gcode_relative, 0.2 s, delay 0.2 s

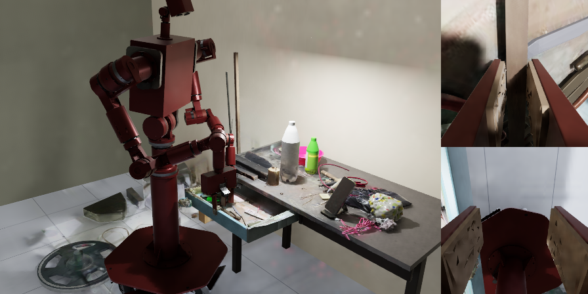R 347 -254 61, 1 -1 -100, -53 -85 0, 36. L 307 17 -56, 16 -41 -90, 34 -83 44, 11. Camera 871 -1677 856, -32 88 -34, 94 34 0

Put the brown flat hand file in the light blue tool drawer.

T1 G91 G1 X0.0 Y0.0 Z0.0 A0.0 B0.0 C0.0 S36.0
T2 G91 G1 X0.0 Y0.0 Z0.0 A0.0 B0.0 C0.0 S23.9
